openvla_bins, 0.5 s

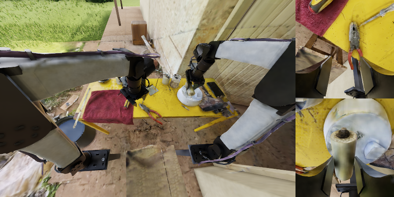R 284 -71 552, -2 43 90, 100 5 0, 40. L -50 16 471, -12 41 91, 72 -59 36, 56. Camera 515, 2 -55 -84

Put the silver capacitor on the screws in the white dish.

137 137 143 127 135 139 0 147 136 140 122 124 116 164
